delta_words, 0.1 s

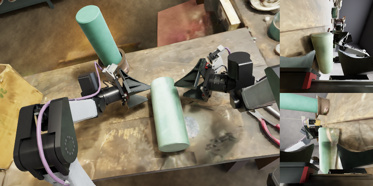R 15 614 368, -87 24 42, 29 95 6, 87. L -119 611 366, 87 26 42, 30 -95 -3, 87. Camera 701, -19 84 50, 98 22 0

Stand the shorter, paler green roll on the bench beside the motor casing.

R left 11 down 20 near 2 tipnear 3 cw 1 tipright 1 L right 12 down 23 near 8 tipnear 4 ccw 1 tipleft 1 open 1
